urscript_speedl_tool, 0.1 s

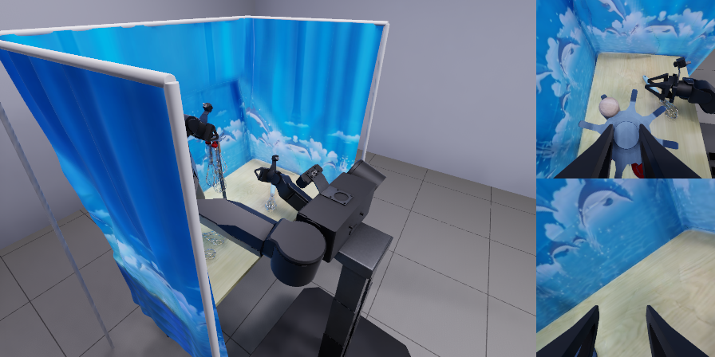R -44 720 1112, -64 20 74, 73 47 49, 44. L -224 465 992, 42 62 66, 85 0 -53, 25. Base. Camera 871, 0 56 83, 100 0 0

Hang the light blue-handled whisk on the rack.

speedl(in_tool([-0.060, 0.145, -0.010, -0.58, -0.48, 0.29]), a=5) # right
rq_move(139) # right
speedl(in_tool([0.000, 0.000, 0.000, 0.00, 0.00, 0.00]), a=5) # left
rq_move(204) # left
set_base([0.000, 0.000, 0.00])
